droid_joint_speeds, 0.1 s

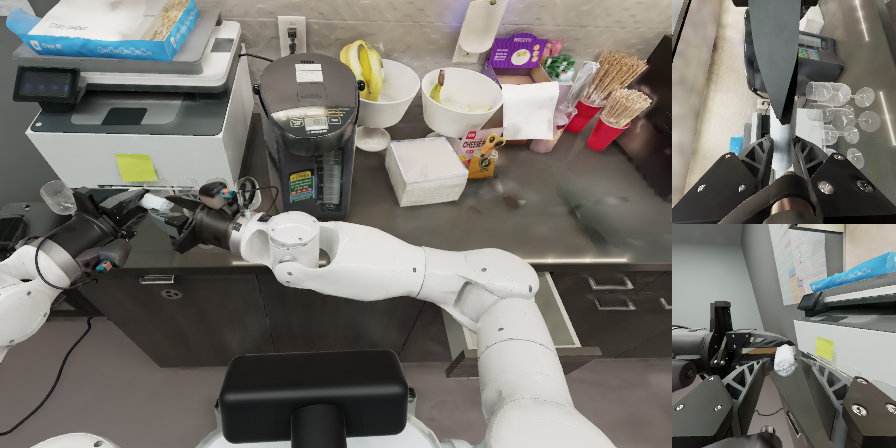R joints -23 -71 11 -103 81 9 -20, 435 262 250, 44 89 -9, 87 -45 -20, 35. L joints 5 17 6 -123 2 -11 -1, 453 303 247, 87 -45 -20, -22 0 -98, 17. Camera -5 1 756, 61 -6 -79, -5 -100 4

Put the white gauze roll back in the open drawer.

[0.00, -0.04, -0.01, 0.05, -0.01, -0.01, 0.01, 0.59, 0.00, 0.00, 0.00, 0.00, 0.00, 0.00, 0.00, 1.00]
